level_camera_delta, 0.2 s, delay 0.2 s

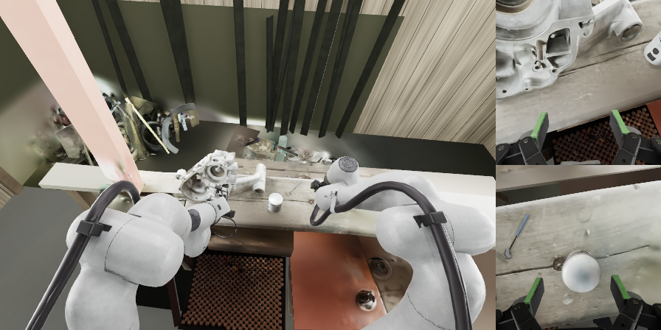R 391 980 686, 6 95 31, 98 1 -21, 91. L -101 973 586, 20 77 60, 95 0 -32, 85. Camera 1086, 1 75 66, 100 -2 0

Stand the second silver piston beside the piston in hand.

R507494477503494498499 L484493496503499499499
